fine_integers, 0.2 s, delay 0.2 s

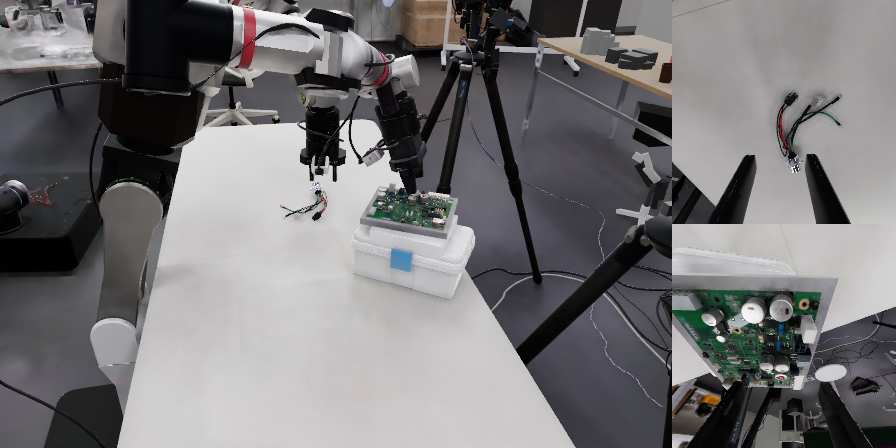R 479 2 206, 28 -15 -95, 46 89 0, 76. L 299 249 113, 1 3 -100, -98 21 0, 49. Camera 124 -1061 749, 14 85 -51, 99 -16 0
47915,203,20581,6747,27406,-1129,7604,29893,24897,11260,-19536,24244,350,4858

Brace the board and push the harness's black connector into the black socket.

48008,268,21134,6759,27411,-1081,7601,29894,24899,11239,-19536,24244,347,5005
